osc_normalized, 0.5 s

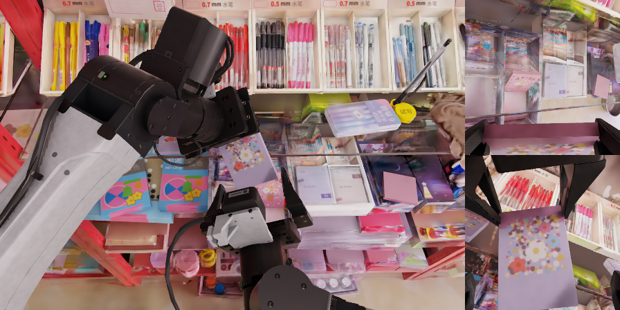R 236 -29 303, 100 6 4, 4 -91 40, 97. L 327 -1 324, 47 -43 -77, 3 -87 50, 73. Camera 5 8 712, 57 -2 -82, -2 -100 1

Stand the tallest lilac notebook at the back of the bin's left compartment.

[0.099, 0.033, 0.220, 0.519, -0.115, 0.106, -0.99, 0.129, 0.158, 0.206, -0.506, -0.266, 0.125, -0.37]
